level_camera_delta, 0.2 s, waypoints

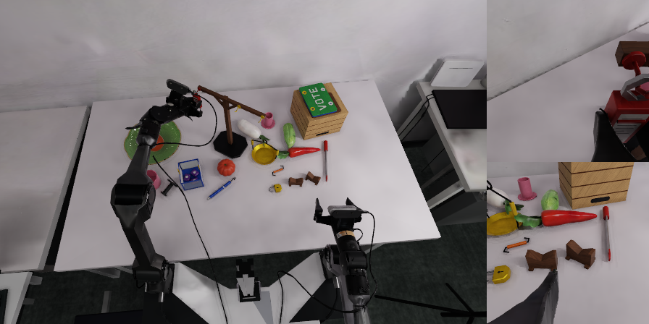R 284 902 341, -2 36 93, 100 3 1, 99. L -195 778 693, 44 50 75, 86 0 -51, 26. Camera 1034, -2 87 49, 100 3 0

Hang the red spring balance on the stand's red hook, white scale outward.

R500500500 L502505502500501501474
